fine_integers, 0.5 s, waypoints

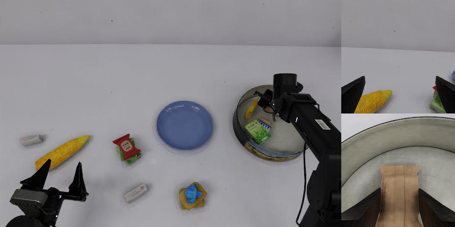R 502 -358 42, 51 -25 -82, -56 -82 -9, 41. L 239 284 142, 99 -11 1, -11 -99 9, 88. Camera 16 -1 788, 52 1 -86, 2 -100 0
50160,-35762,4213,27757,-9000,9022,4148,23902,28449,14235,21171,-199,21251,8780

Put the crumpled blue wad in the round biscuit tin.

50241,-35672,3867,27886,-8998,9021,6034,23901,28442,14246,21168,-205,21253,8780
